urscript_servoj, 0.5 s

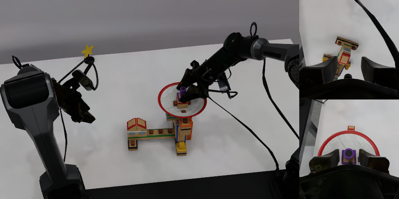R joints 20 102 -65 49 52 84, 289 -37 219, -1 65 -76, 100 1 0, 42. L joints 14 93 -50 -39 59 106, 276 256 177, 11 -54 -83, 94 33 -9, 43. Camera -489 151 1047, 68 -7 -73, -11 -99 0
servoj([0.3515, 1.7735, -1.1415, 0.8501, 0.9036, 1.4615]) # right
rq_move(147) # right
servoj([0.2368, 1.6304, -0.8649, -0.6800, 1.0287, 1.8435]) # left
rq_move(144) # left

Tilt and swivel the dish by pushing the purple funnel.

servoj([0.3507, 1.7764, -1.1402, 0.8514, 0.9022, 1.4573]) # right
rq_move(144) # right
servoj([0.2289, 1.6256, -0.8634, -0.6847, 1.0269, 1.8379]) # left
rq_move(142) # left
